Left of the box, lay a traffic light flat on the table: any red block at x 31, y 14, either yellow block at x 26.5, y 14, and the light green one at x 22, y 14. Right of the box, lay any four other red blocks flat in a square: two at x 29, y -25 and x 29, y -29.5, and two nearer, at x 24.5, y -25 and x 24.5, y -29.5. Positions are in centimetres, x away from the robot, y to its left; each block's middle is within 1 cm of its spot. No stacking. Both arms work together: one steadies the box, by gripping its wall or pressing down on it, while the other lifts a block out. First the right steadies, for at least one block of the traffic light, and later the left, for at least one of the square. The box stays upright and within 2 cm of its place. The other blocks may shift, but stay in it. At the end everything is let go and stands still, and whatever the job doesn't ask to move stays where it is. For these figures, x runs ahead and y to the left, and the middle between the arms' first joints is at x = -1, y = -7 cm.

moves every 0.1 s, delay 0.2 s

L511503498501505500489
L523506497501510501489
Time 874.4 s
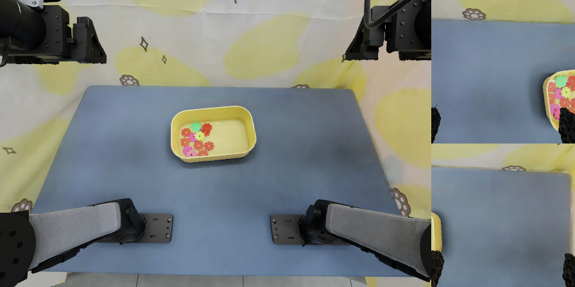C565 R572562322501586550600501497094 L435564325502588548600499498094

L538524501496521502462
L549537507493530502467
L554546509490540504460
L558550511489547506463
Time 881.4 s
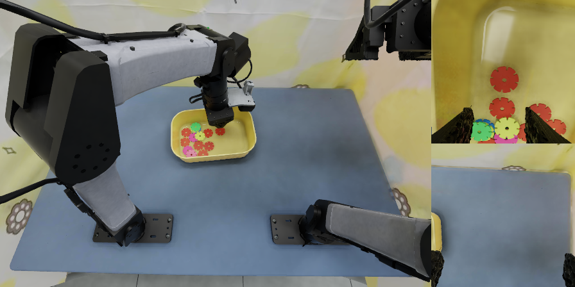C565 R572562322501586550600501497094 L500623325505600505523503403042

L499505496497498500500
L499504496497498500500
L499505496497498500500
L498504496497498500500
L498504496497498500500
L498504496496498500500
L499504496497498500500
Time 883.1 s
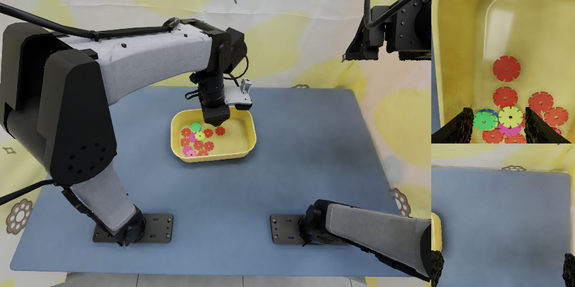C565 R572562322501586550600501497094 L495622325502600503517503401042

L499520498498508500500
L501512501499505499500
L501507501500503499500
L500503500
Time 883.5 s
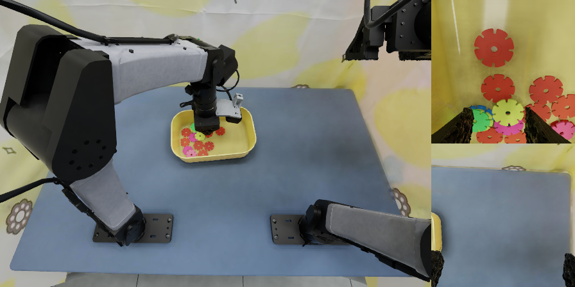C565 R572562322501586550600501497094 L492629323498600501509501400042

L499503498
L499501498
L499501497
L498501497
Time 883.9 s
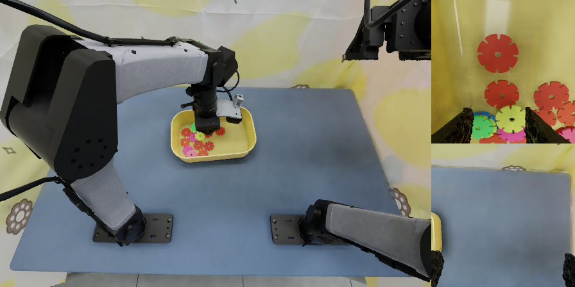C565 R572562322501586550600501497094 L492629324499600502509502400042

L498501497
L498501497
L498501497
L498501497
L498501497
L498501497
L499501497
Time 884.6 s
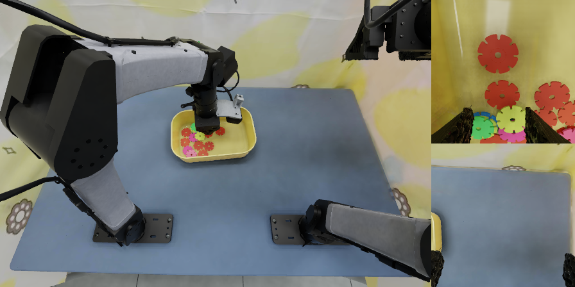C565 R572562322501586550600501497094 L492629324499600502508502400042

L499501497
L499500497
L499501497
L499504498
L499507498
L500509498
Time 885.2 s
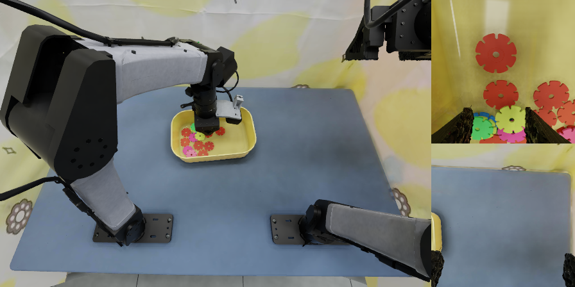C565 R572562322501586550600501497094 L492630324499600501507501400042

L501510500
L502508502
L503506503
L502504503
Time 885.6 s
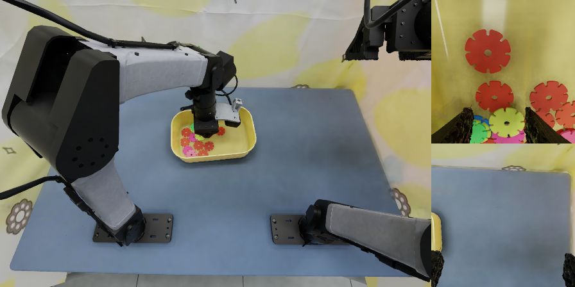C565 R572562322501586550600501497094 L491632322498600499507500400042

L502503502
L502502502
L502501502
L502501502
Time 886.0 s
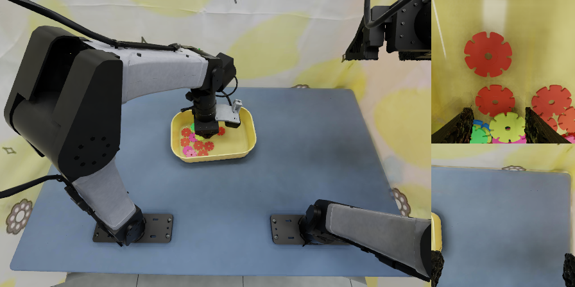C565 R572562322501586550600501497094 L491633323498600500507500400042

L502501502
L502501502
L502501502
hold
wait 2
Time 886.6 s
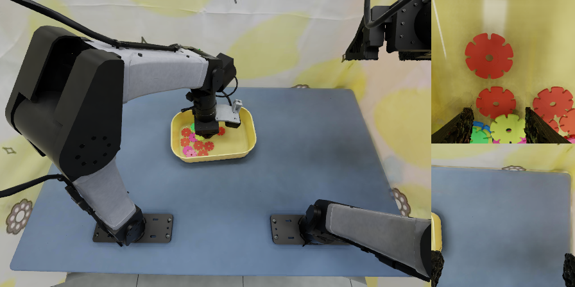C565 R572562322501586550600501497094 L491633323498600500507500400042

hold
L502503502
L503507502
L502509502
L502509501
L501509500
L500509499
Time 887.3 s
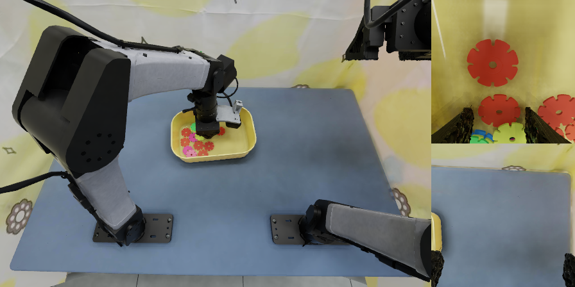C565 R572562322501586550600501497094 L492636324499600500507500400042

L500508499500500500495
L499508498499500501495
L499508498499500501494
L499508498499500501494
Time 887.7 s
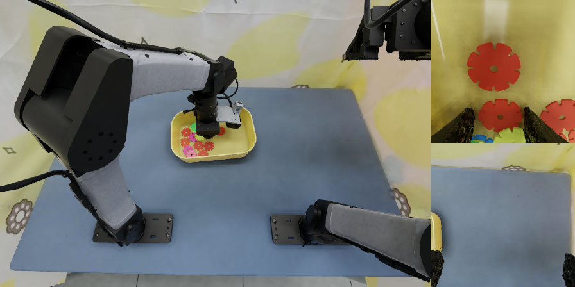C565 R572562322501586550600501497094 L492636324499600501507501400039

L499508498499500501494
L498508497499500501494
L498508497499500501494
L498508497499500501494
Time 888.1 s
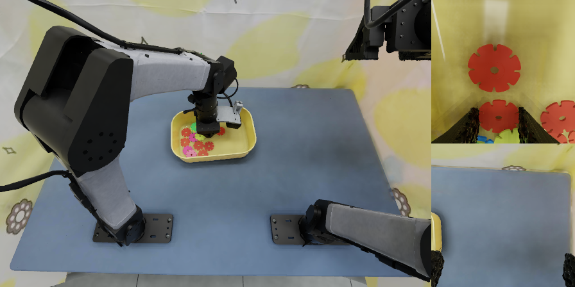C565 R572562322501586550600501497094 L492636324499600501507501400032

L498494498500500500495
L499480500502500499507
L499471499
L499462499
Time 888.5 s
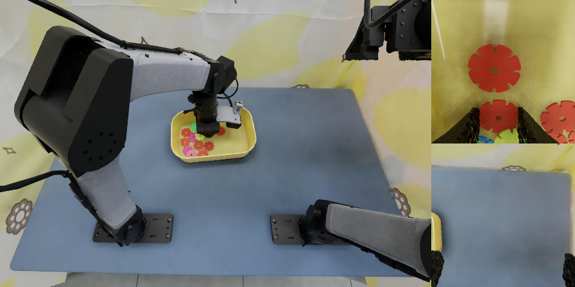C565 R572562322501586550600501497094 L492636324499600501507501400032

L501448496
L504436495503498499500
L502428493502498499500
L499426489
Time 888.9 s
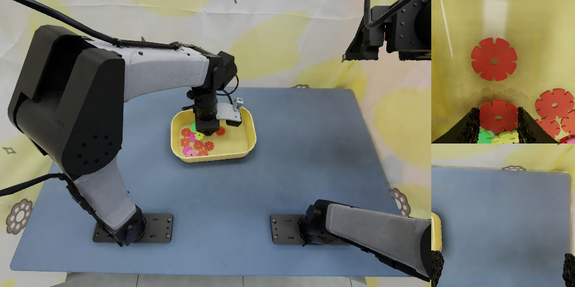C565 R572562322501586550600501497094 L492629324500600501507501400032

L496441486
L494456484
L492484486497499502500
L492504491496500503500
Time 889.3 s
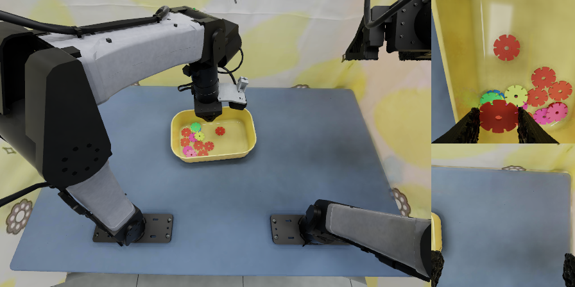C565 R572562322501586550600501497094 L493614325501600503508503400032

L495504495
L496502495
L499499497
L499497497
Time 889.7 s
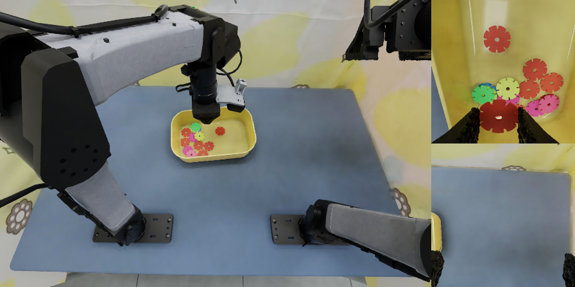C565 R572562322501586550600501497094 L492615323499600500508500400032

L499497498
L499497497
L499497497
L499497497
L499497498
L499497498
L499497498
L499497498
L499497498
R492503496502500500490 L488491501502497499500
R485507491503499500490 L477485505504495498500
R472521489502498502466 L457486510504487498500
R464528489503498503471 L441484516504481498500
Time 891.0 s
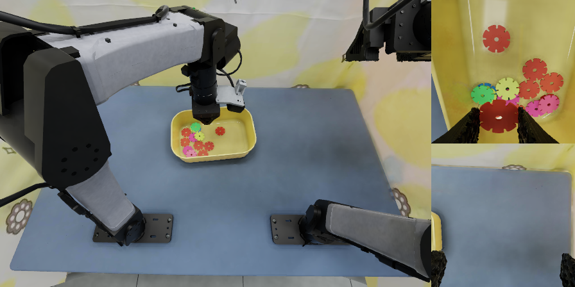C565 R570565321499587549600501498085 L490616323498600499510500400032

R458538492502498505460 L431486519504474498500
R456543496502499506473 L427489520504470499500
R455544499502500507486 L432507516501471500500
R454544500502501507500 L438522515499473500500
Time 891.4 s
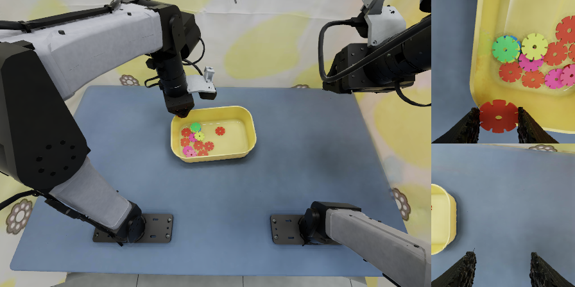C565 R556579315491589544600506507031 L468614330499600500536501407032

R457540503503502507500 L456537511500480502500
R460539505504503507500 L471548511502486504500
R465539511503503508500 L487549509503493504500
R468540514501503508500 L495543512505496504500
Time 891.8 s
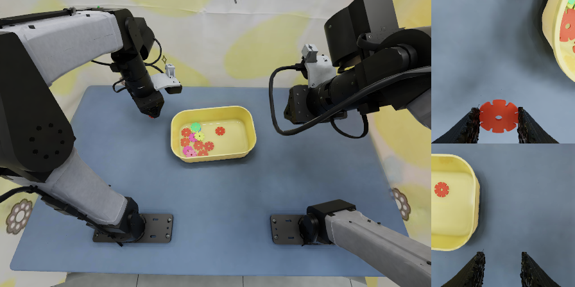C565 R540598311484591537599512512031 L450623331498600496557497418032

R477533520502503507500 L496530515507497503500
R482529522503502505500 L496522515507497503500
R490519521505503502500 L496514512505497503500
R494513519506503500500 L496510510504498503500
